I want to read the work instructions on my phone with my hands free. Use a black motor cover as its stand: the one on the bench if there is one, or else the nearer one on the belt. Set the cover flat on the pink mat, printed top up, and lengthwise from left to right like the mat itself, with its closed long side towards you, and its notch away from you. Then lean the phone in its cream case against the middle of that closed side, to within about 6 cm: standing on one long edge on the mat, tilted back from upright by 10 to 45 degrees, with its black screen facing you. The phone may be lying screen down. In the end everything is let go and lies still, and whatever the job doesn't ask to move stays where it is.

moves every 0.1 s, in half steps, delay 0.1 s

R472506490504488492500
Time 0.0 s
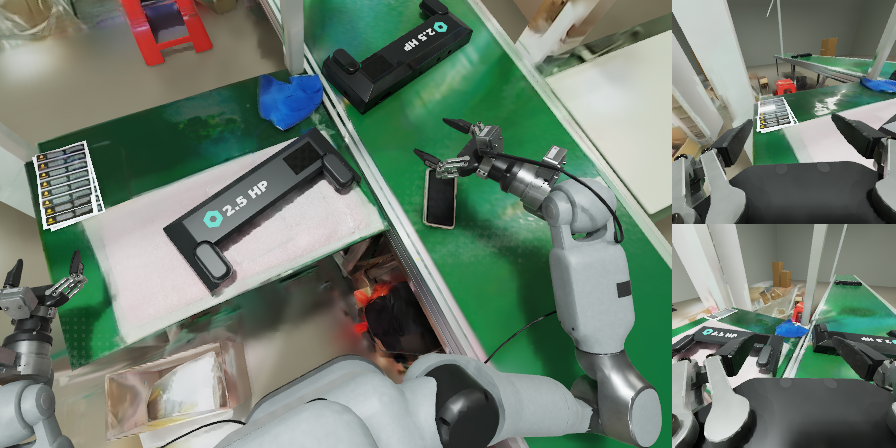C569 R556656355427527563565500576101e632670227 L367690301480523595598501520100e409705148

R442512482512474485500
R455512487507480488500
R461516488505482489500e512458518
R446516481512474485500e515450529
R461514485507482488500
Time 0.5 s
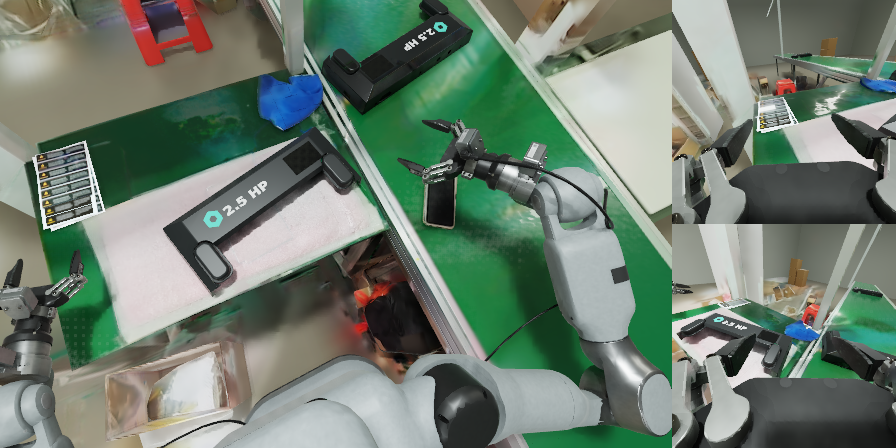C569 R542659350419531549547486587101e634664233 L367690301480523595598501520100e409705148

R463514489507482488500
R446516481510474483500
R435518476512468482500
R440518476514468481500
R441520477514470481500
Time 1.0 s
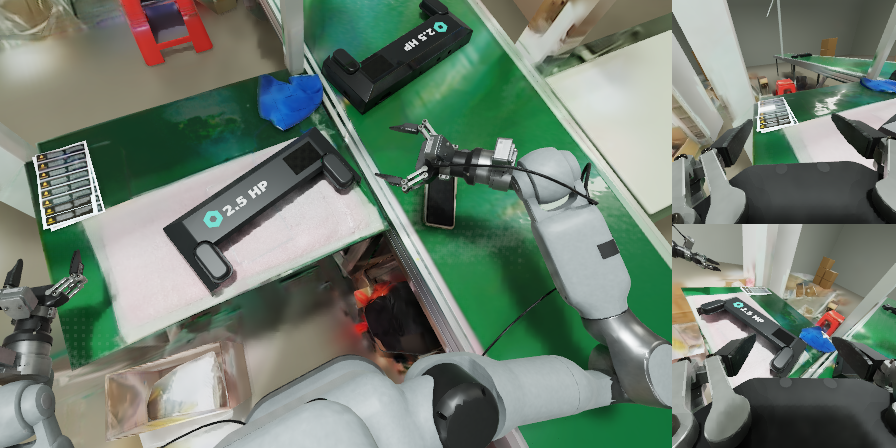C569 R529662346414539533523471593101e634657244 L367690301480523595598501520100e409705148

R440518476513468484500
R443520476512468482500
R445522477512470482500
R444520475513468484500
R446522474513468484500
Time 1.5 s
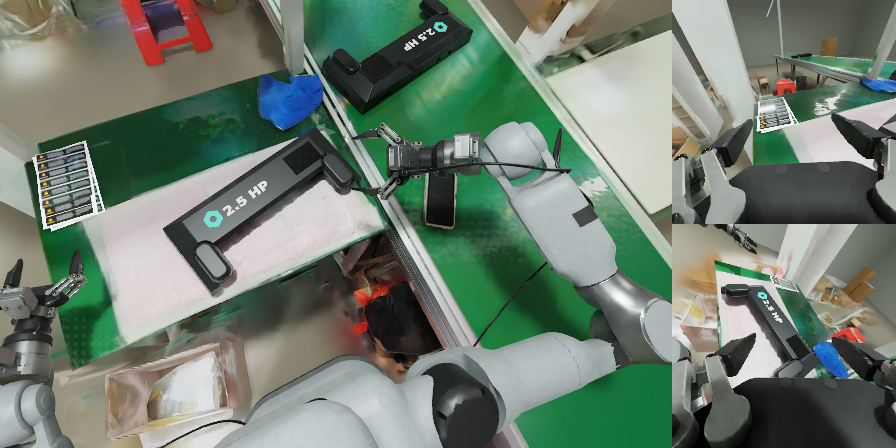C569 R514667339414549514490458590101e632648259 L367690301480523595598501520100e409705148

R447520475515468483500
R447520475515468483500
R447520475513468484500
R449522474512468482500
R452522475515470483500
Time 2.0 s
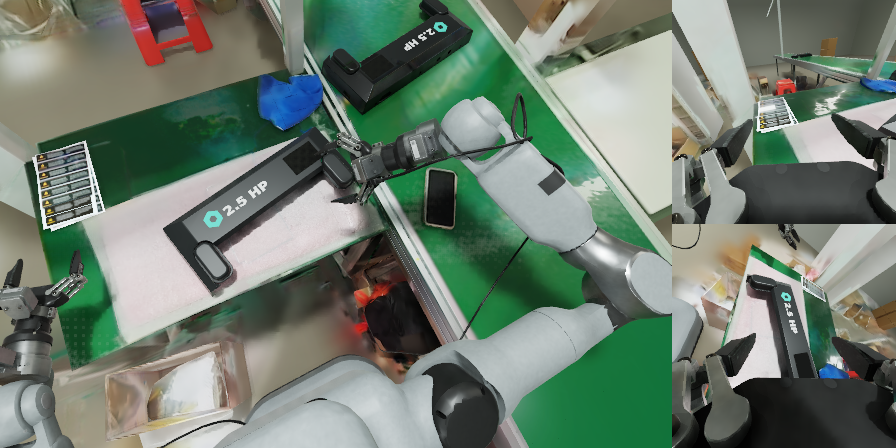C569 R501671333420560498461451578101e626640274 L367690301480523595598501520100e409705148

R452520475515468483500
R450522473513468484500
R450520476514468485500
R453522474513468484500
R453522474515468483500
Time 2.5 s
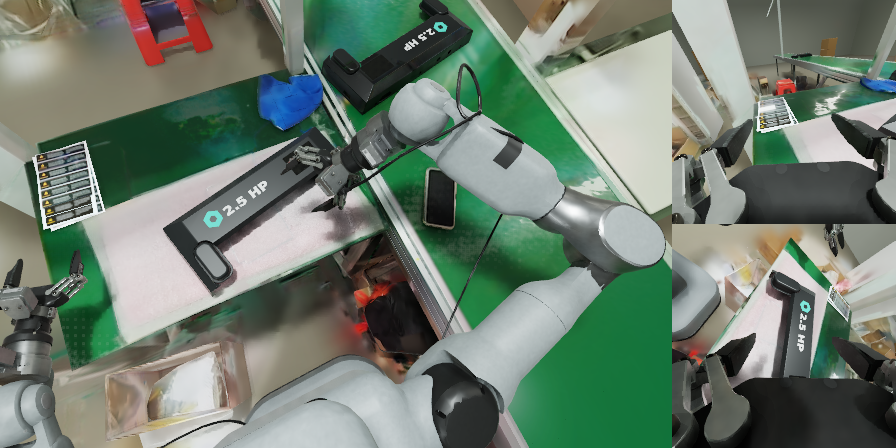C569 R487677325434574485431449552101e612630291 L367690301480523595598501520100e409705148

R452522472516468484500
R452520472514468485500
R453520474514468485500
R453520477514468485500
R453520474514468485500
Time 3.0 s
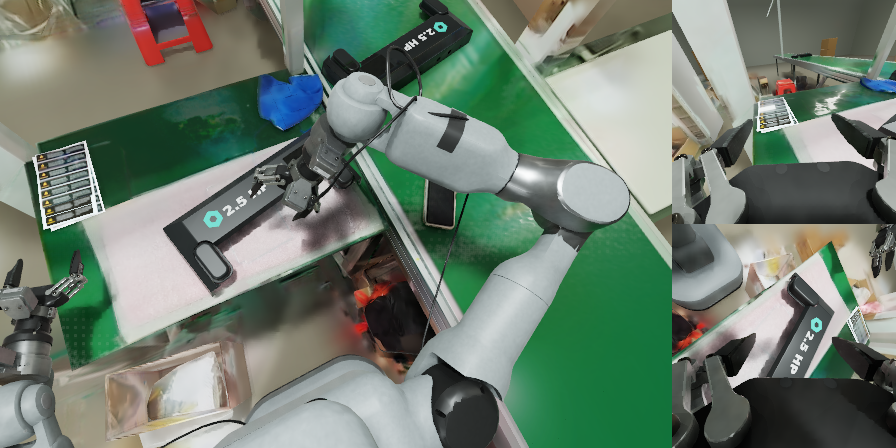C569 R476682319449583479415454525101e597621302 L367690301480523595598501520100e409705148

R453518474516468484500e416452530
R453518474516468484500e412448523
R454518475516468484500
R456520474516468484500
R456520474517468486500
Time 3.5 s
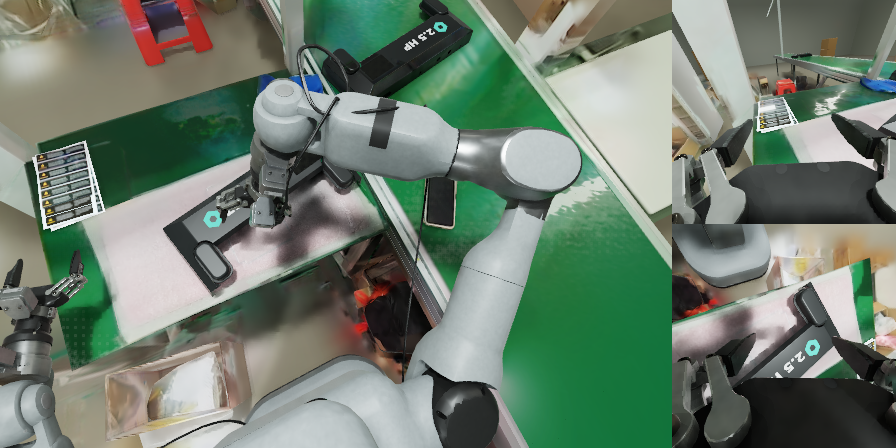C569 R463687311470593480406467488101e572610310 L367690301480523595598501520100e409705148

R455520473515468487500
R455520473515468487500e402456494
R452520472517468486500e397452488
R455520477519470485500
R459518479515472487500
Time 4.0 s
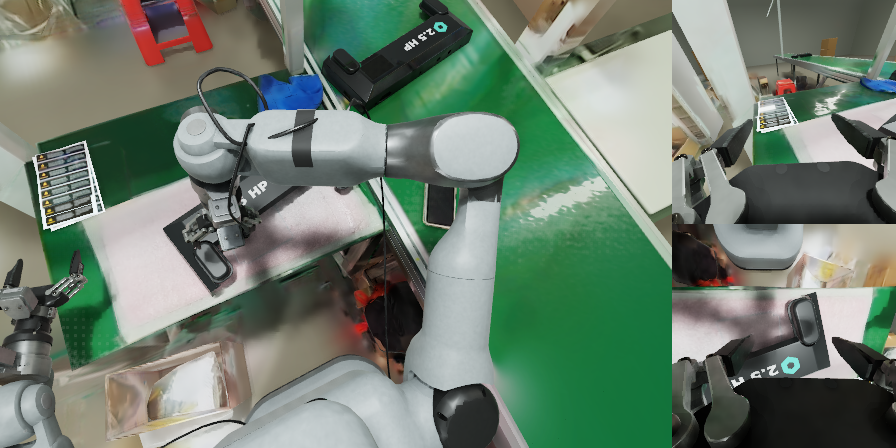C569 R452692304485598487410481460101e550603310 L367690301480523595598501520100e409705148

R467516479512476489500
R472512483510480490500e437482482
R483506490507490496500e463484484
R488504496505492497500
R488506496507490496500
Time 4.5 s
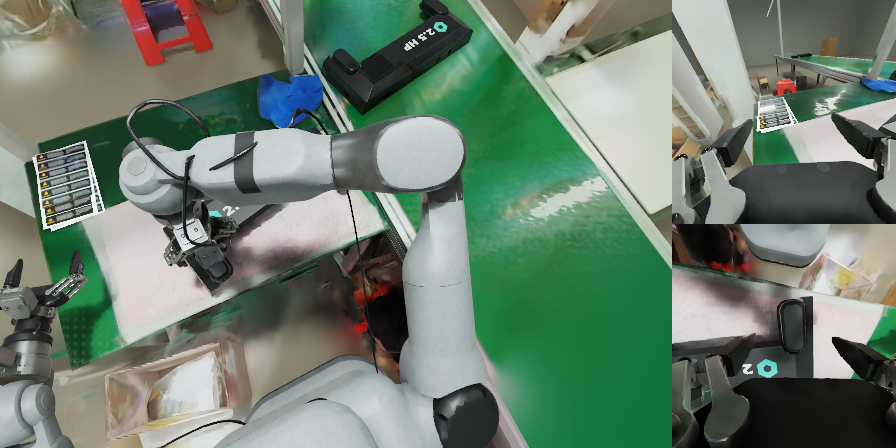C569 R445695300495600494418493443101e533599307 L367690301480523595598501520100e409705148

R486506490507490496500
R487506492504492495500
R488504493503492498500
R487506492503492498500
R489506491505492497500
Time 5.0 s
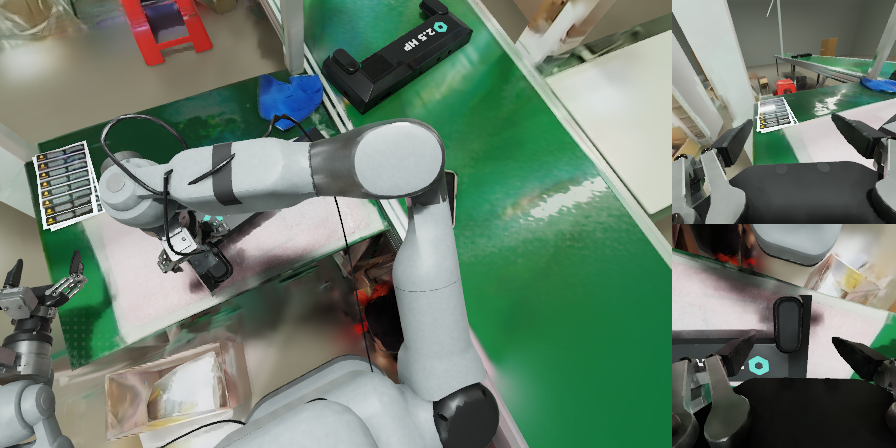C569 R442697298499600499423498436101e528599305 L367690301480523595598501520100e409705148

R491504494503494498500
R496500498
hold
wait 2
R502530499498500497500
R503560498494502495500
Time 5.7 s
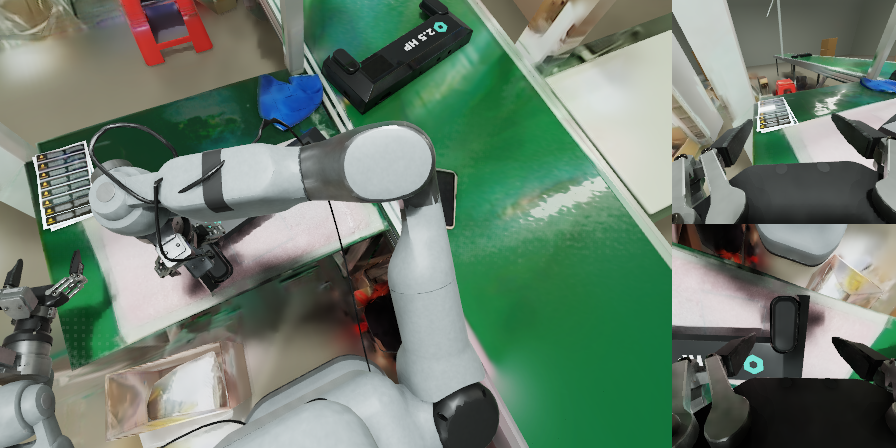C569 R441698297500600500425500434101e525599305 L367690301480523595598501520100e409705148

R505558494494502495500
R505556497495502496500
R502562496495500496500
R507554496494500495500
R503544498e493540514
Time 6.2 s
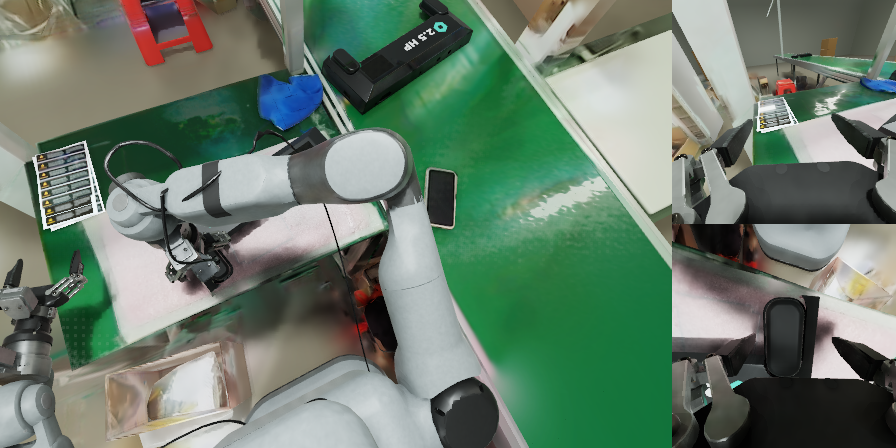C569 R442714296505600495424500435101e521608308 L367690301480523595598501520100e409705148

R498540501e497540514
R502532496
R501512497500502500460
R500502500500502500460
R502502499500500500460
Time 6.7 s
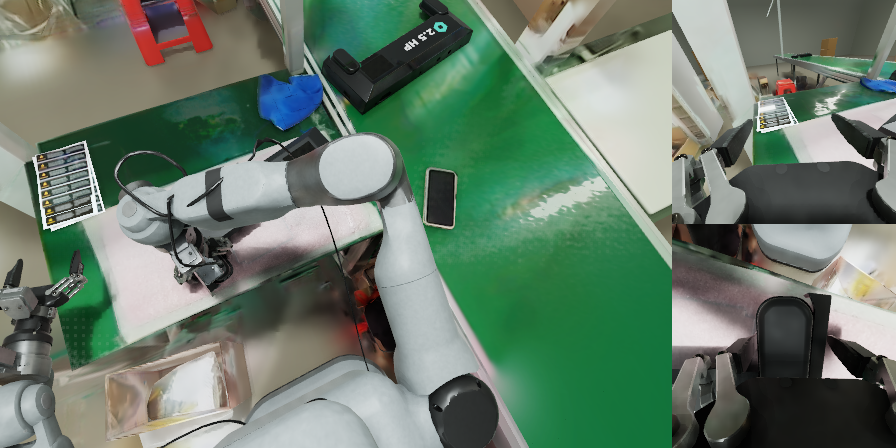C569 R441719296504600494424500436072e520613310 L367690301480523595598501520100e409705148

R503502501502500499460
R503502501500500500460
R503502501500500500460
R504470502
R503438505500502500490
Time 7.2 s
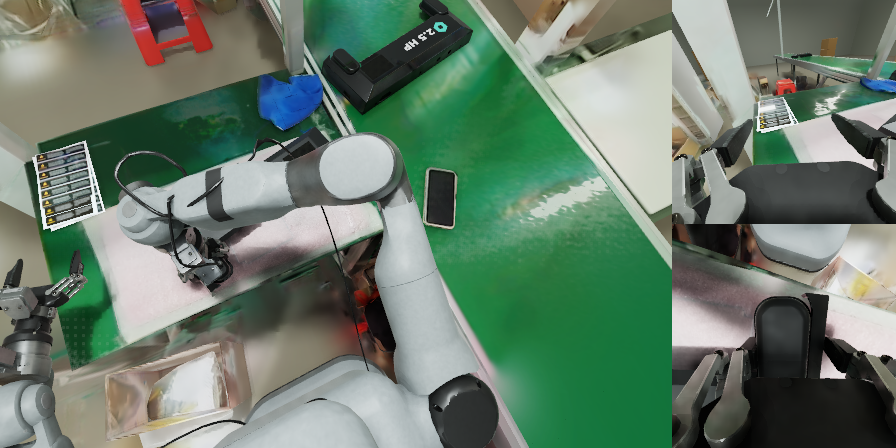C569 R442719295505600493424500435072e520613310 L367690301480523595598501520100e409705148

R496448512
R492474513
R496494505
R498496504
R498496504
R498496504
R498496504
R498496504
hold
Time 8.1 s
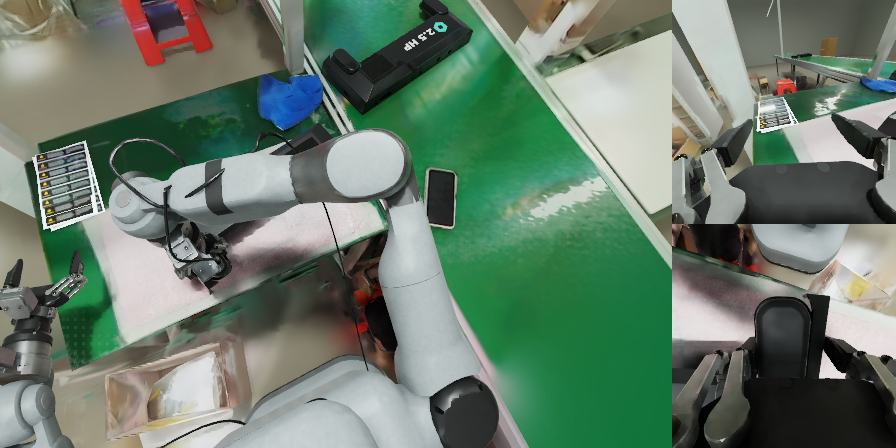C569 R442712297504600494423500436072e522609309 L367690301480523595598501520100e409705148

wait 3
R505490525500516500490
R509482549500534500490
R512484567500542500490
R512490564498540501490
R513492561498538501490
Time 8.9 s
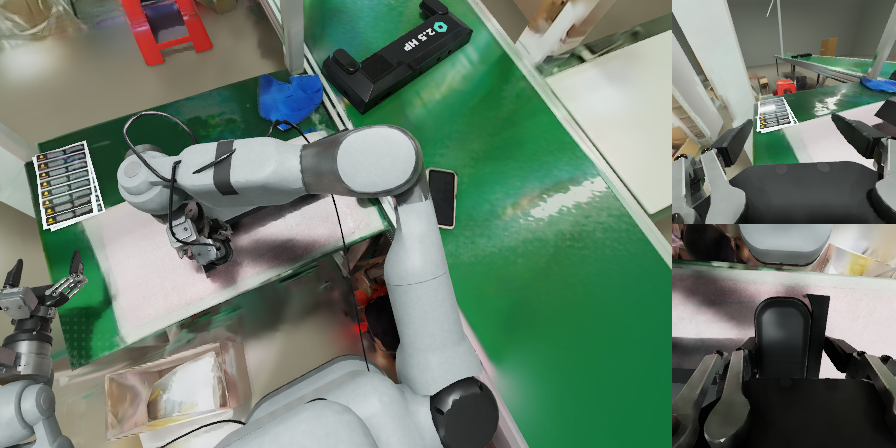C569 R443709308502600493409499459072e526608310 L367690301480523595598501520100e409705148

R514490563500540500490e516486499
R513490561500540500490e512484497
R512490564501540502490
R512490564499540503490
R513490561498540501490
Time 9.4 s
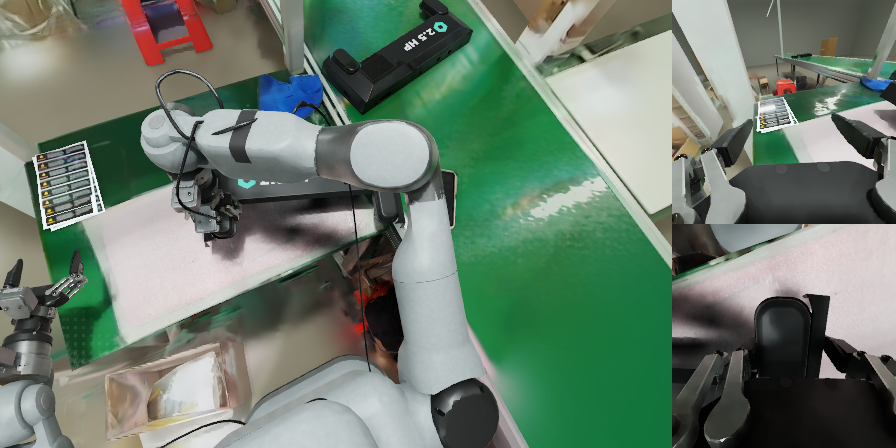C569 R447706324498600493400497494072e531607310 L367690301480523595598501520100e409705148

R513492559498540501490e506492498
R513494559498538501490e506492498
R516490562501538502490
R514488560501540502490
R514490556499540503490
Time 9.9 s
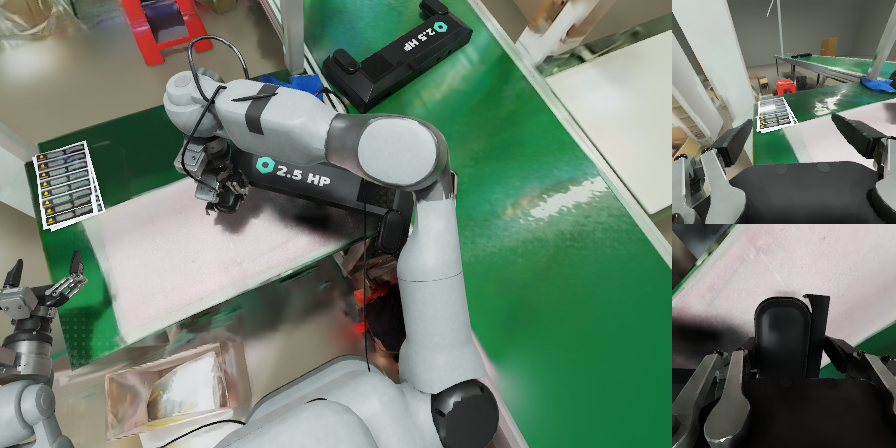C569 R450703339494600494405496530072e534606311 L367690301480523595598501520100e409705148

R513492554499540503490
R514494553499540503490
R514496549499538503490
R513494547498538504490e504496499
R514494546498540504490e503496498
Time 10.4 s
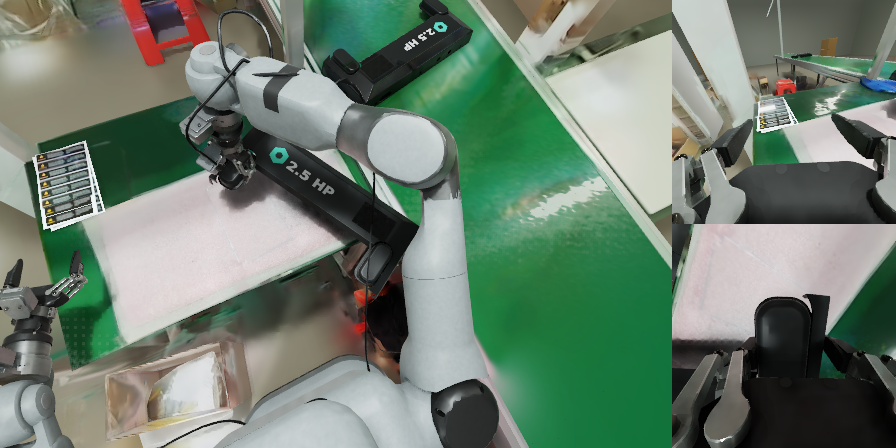C569 R453700352489599496422494562072e537606311 L367690301480523595598501520100e409705148

R518492548499540503490
R516492542499538503490
R518494536498540504490
R517494532496540505490
R517494529496538505490
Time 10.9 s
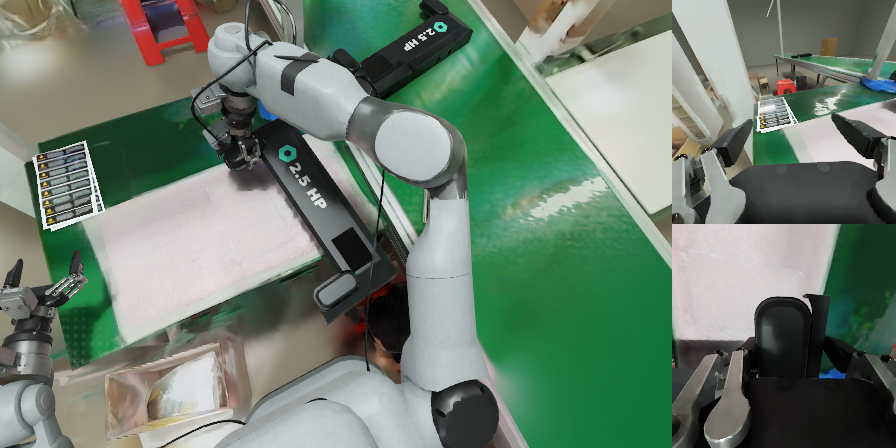C569 R458697363486599500450493586072e541606312 L367690301480523595598501520100e409705148

R518494526499538506490
R519496521497538507490
R520498515497536507490e523486494
R518498512497536507490e522480493
R525498512496538505490
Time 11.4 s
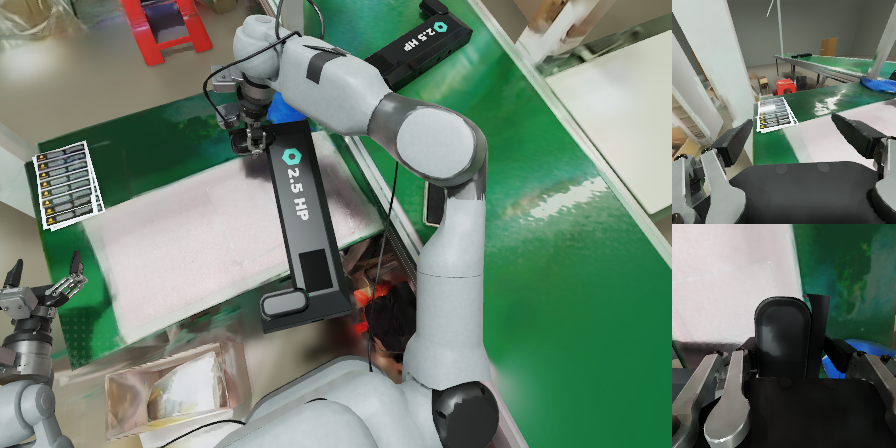C569 R463696370481598505483492598072e547604311 L367690301480523595598501520100e409705148

R526502509496538508490
R524504503496536508490
R528504498496536508490e493432461
R536504502499538506490
R543506502498538504490
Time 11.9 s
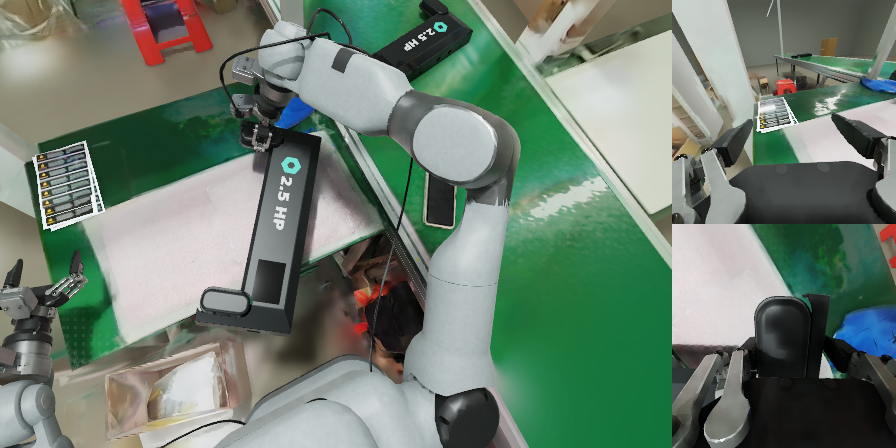C569 R469695373475596510520495598072e552595306 L367690301480523595598501520100e409705148

R538510496497538507490e507456468
R537510497500538507490
R537510494500536507490
R535510491498536508490e518472476
R533510492498538508490e503466472
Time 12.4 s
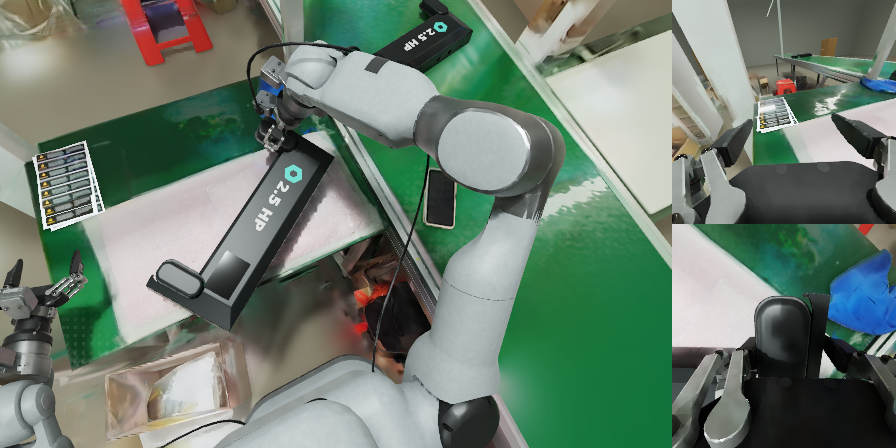C569 R478697373473594519553499585072e556586299 L367690301480523595598501520100e409705148

R538510496501538504490
R541512496499538503490
R540514495498538504490e490474475
R538514496498538504490e484474477
R545514499496536498490
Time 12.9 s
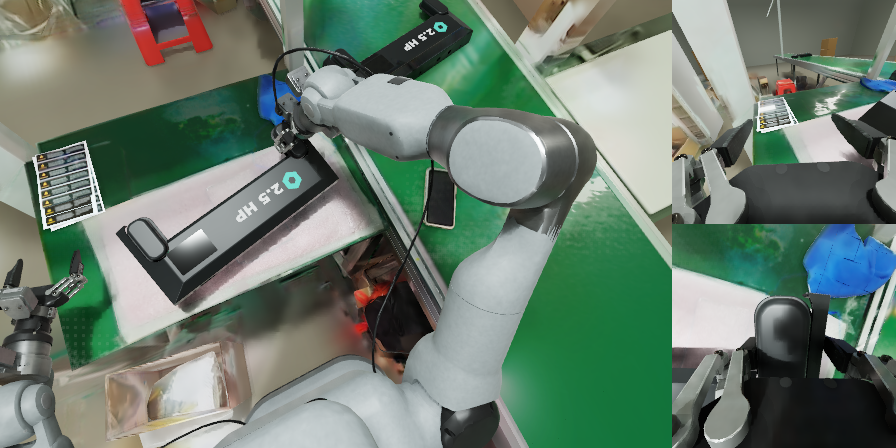C569 R488699373477593528579501561072e557580294 L367690301480523595598501520100e409705148

R539516497496532498490
R529512500496524498490
R525510498494518499490e514508507
R522508500496514498490e531516513
R511510498496512501490
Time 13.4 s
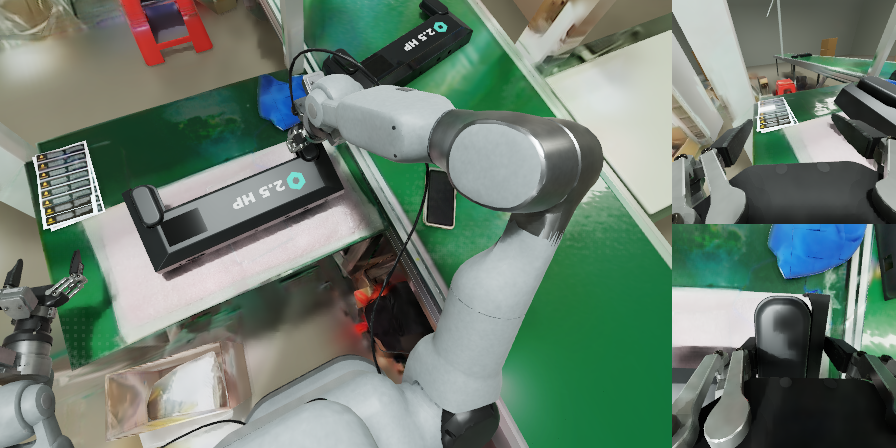C569 R497702373486595529590500543072e559580293 L367690301480523595598501520100e409705148

R504508495496510501490
R505508497497510502490
R502508496495510503490
R503508493494510502490e575580536
R494506495496506505490
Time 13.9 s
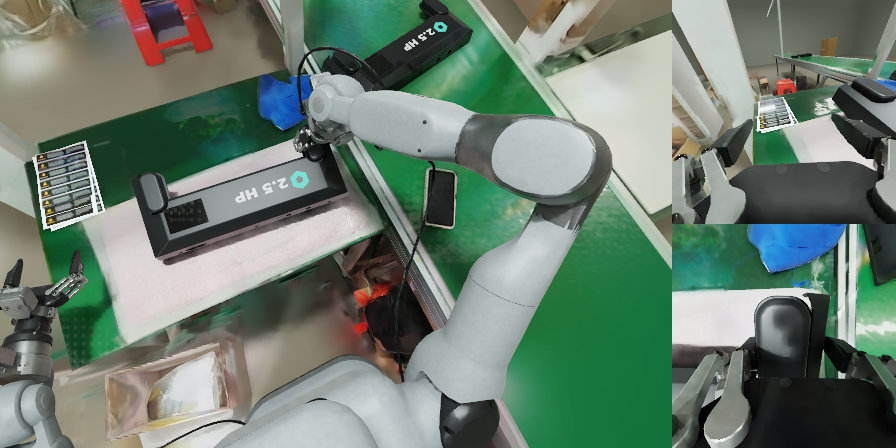C569 R502704373491596528594499535072e572590299 L367690301480523595598501520100e409705148

R487502495
R492500496
R495502496
R495502496
R495502496
R496502498
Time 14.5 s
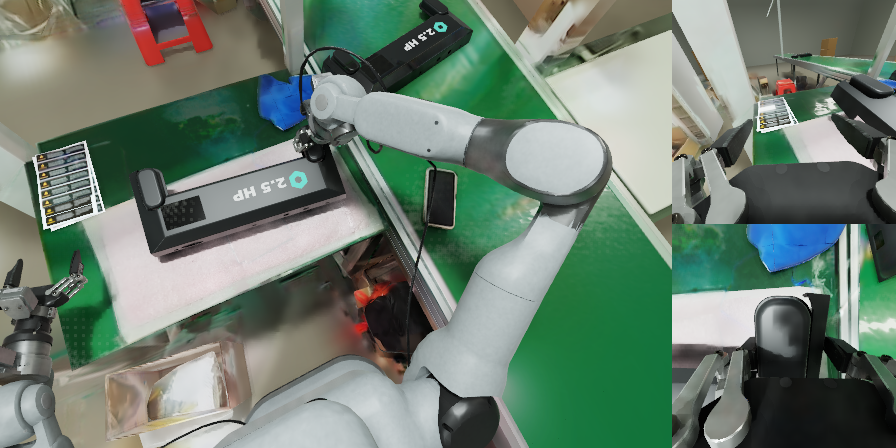C569 R500704373489596527594501534072e577595301 L367690301480523595598501520100e409705148

hold
hold
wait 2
R500508500500502500490
R502516499
R503514498
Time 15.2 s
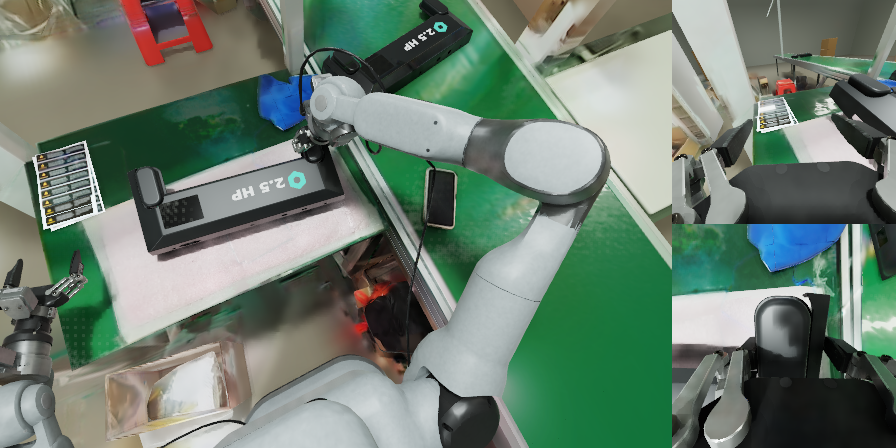C569 R500705373488595527594502533072e577596301 L367690301480523595598501520100e409705148

R503516498499502498490
R504518499
R504516499e511522509
R504516499e514526510
R498518497
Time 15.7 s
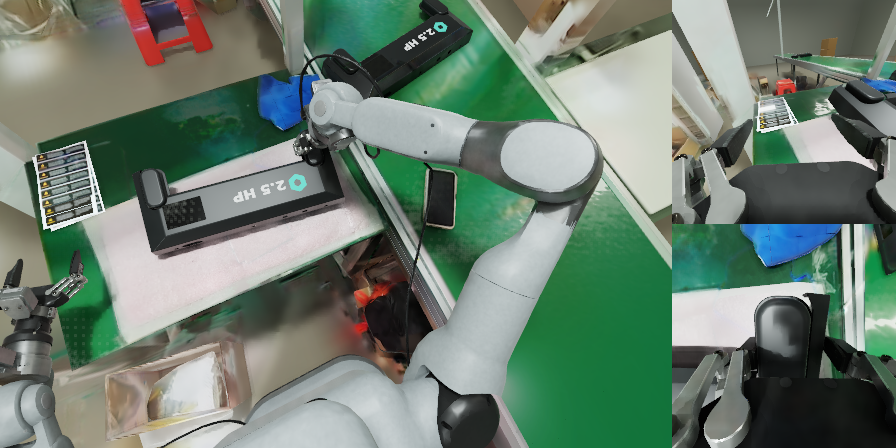C569 R500709373490596527595501532072e577599303 L367690301480523595598501520100e409705148

R499514498
R501516497
R499518498
R501514497e510522508
R501516497e511526509
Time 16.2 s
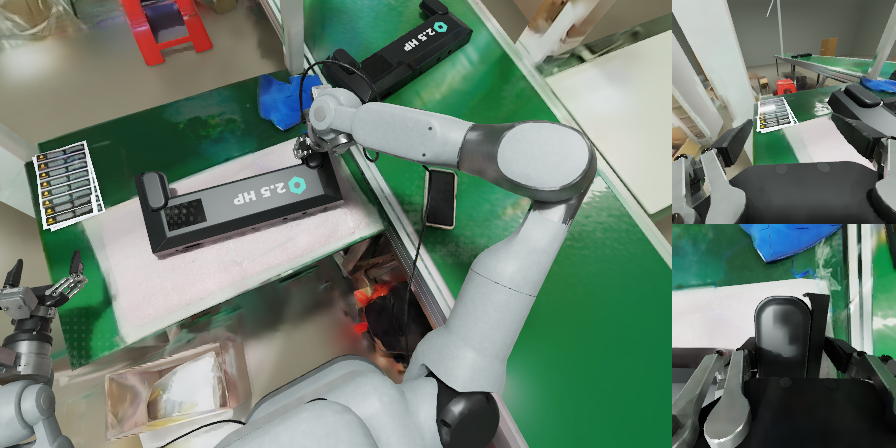C569 R500712373489596527595502532072e578601304 L367690301480523595598501520100e409705148

R501522497
R505520497
R508522497
R508526497
R509524496
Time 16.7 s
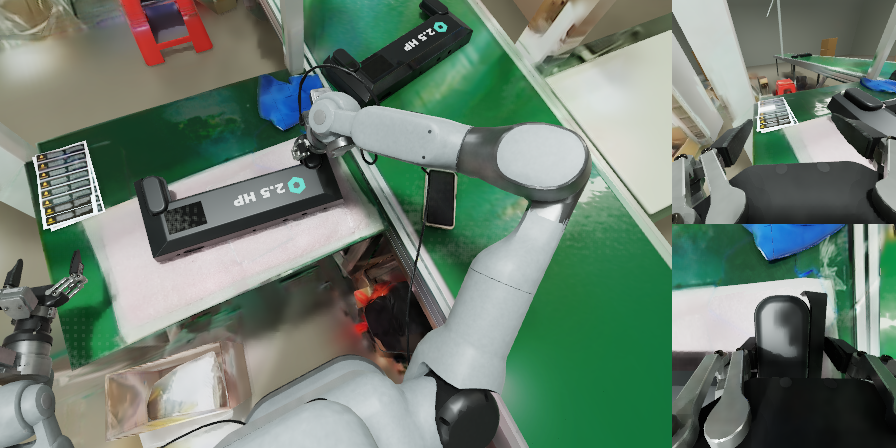C569 R499715373488595528595503532072e579605306 L367690301480523595598501520100e409705148

R511526495e508524509
R511530495e510528510
R513528494
R514526495
R512526497
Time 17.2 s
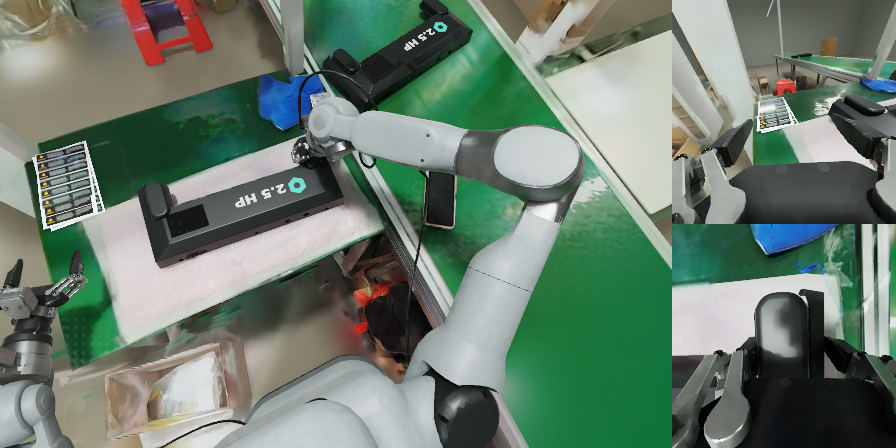C569 R498718373488595528595503532072e580608307 L367690301480523595598501520100e409705148

R512526497
R514526495
R514528495e506522505
R514532495e506526508
R500500500500500500490
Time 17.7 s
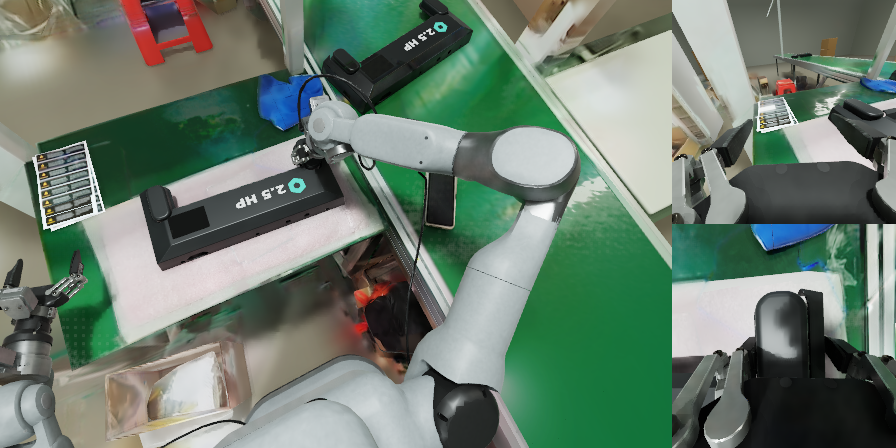C569 R498720373488595528594503533073e580610308 L367690301480523595598501520100e409705148

R500500500
R503504501
R502504499
R502504499500500500528
R503504501500500500528
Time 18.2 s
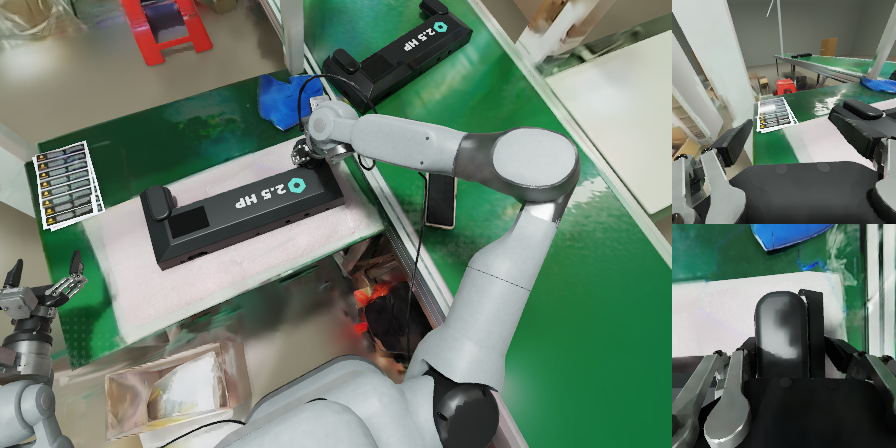C569 R498720373487595528594503533075e580611308 L367690301480523595598501520100e409705148

R504504499499500498524
R506506498499500498508
R506506498
R503504498
R503504498
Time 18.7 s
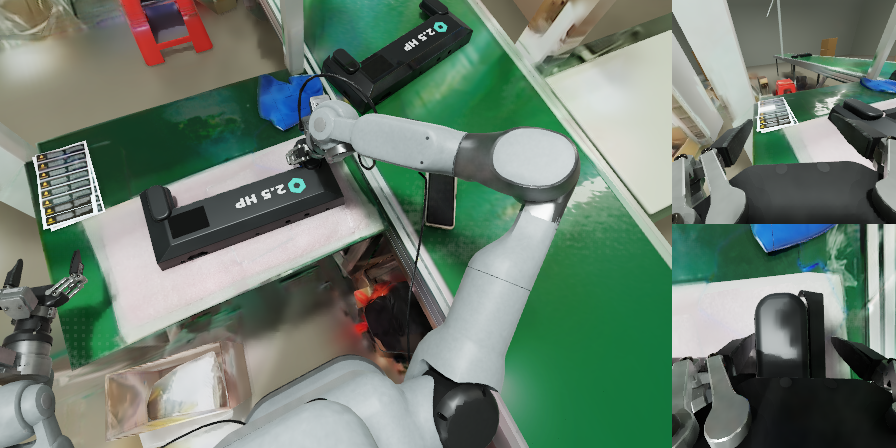C569 R498720374487595528595503533099e580611308 L367690301480523595598501520100e409705148

hold
R502468499503500501500
R500432500
R498410501507500503500
R499408503511500505500
